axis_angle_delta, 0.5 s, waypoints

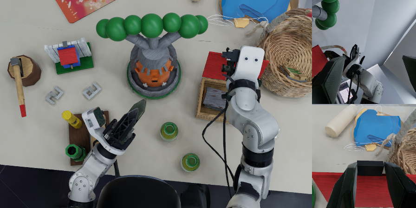R 414 -187 168, 90 -8 -44, -9 -100 0, 30. L 259 36 220, 69 -52 50, -50 15 85, 68. Camera 96 -14 917, 24 2 -97, 7 -100 0

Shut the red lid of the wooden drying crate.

right position: -2.0 0.3 0.4; gripper: 2.7
left position: 0.0 0.0 0.0; rotation: 0.64 0.00 -0.77 0.1; gripper: 6.9
